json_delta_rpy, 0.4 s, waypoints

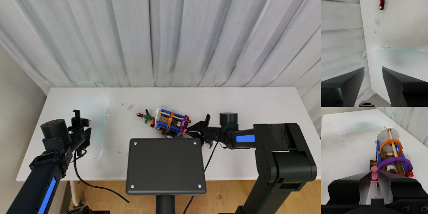R 349 -96 121, 31 81 -50, 94 -34 2, 12. L 325 286 212, 75 -8 -65, -64 9 -76, 31. Camera 21 13 852, 52 1 -85, 2 -100 0

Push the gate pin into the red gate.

{"right": {"position": {"x": 0.7, "y": 0.0, "z": -8.2}, "rotation": {"roll": -0.6, "pitch": 0.3, "yaw": -2.5}, "grip": 0.00}, "left": {"position": {"x": -0.1, "y": -0.1, "z": -0.2}, "rotation": {"roll": 0.0, "pitch": 0.1, "yaw": 0.1}}}
